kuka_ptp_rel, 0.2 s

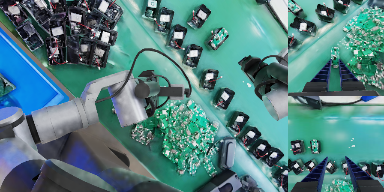R joints -56 -51 58 -97 -46 78 -13, 446 -221 111, 36 -12 -92, -31 -95 0, 60. L joints -7 21 -40 -106 25 55 110, 270 -20 11, 28 -55 -79, -89 -46 0, 25. Camera 150 326 956, 9 -32 -94, 43 -84 32

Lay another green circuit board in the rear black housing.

R: GRIP(60.3)
L: PTP_REL {A1 -0.07, A2 0.04, A3 -0.10, A4 0.03, A5 -0.15, A6 -0.12, A7 -0.21}
L: GRIP(14.8)
